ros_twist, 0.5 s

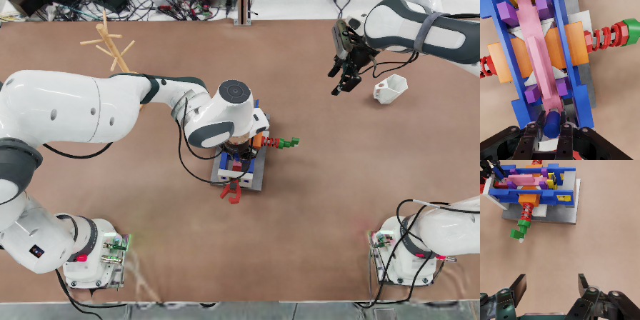R 448 -274 272, -13 33 -94, 99 1 -14, 70. L 243 31 157, -5 0 -100, -37 -93 2, 21. Camera -86 22 1039, 34 0 -94, -1 -100 0

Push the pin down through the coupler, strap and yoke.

right_twist: {linear: {x: 0.001, y: 0.000, z: 0.000}, angular: {x: 0.00, y: 0.00, z: 0.00}}
right_gripper: {position: 0.070}
left_twist: {linear: {x: -0.004, y: 0.004, z: -0.022}, angular: {x: 0.02, y: 0.02, z: 0.00}}
left_gripper: {position: 0.000}
